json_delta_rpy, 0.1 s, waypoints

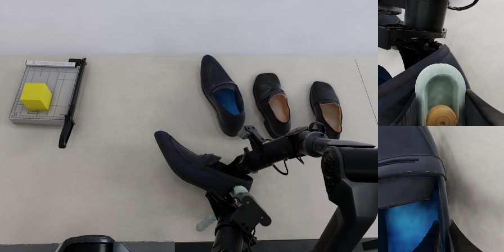R 272 -146 48, -11 79 -60, 41 -51 -75, 6. L 174 -151 108, 73 -32 -61, -64 -63 -43, 42. Camera -11 3 859, 47 -5 -88, -4 -100 4

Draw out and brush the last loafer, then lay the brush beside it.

{"right": {"position": {"x": 0.1, "y": -0.4, "z": 0.4}, "rotation": {"roll": -0.1, "pitch": 0.1, "yaw": -0.3}, "grip": 0.00}, "left": {"position": {"x": 29.4, "y": 27.2, "z": 11.9}, "rotation": {"roll": 1.1, "pitch": -0.5, "yaw": 3.1}, "grip": 0.00}}
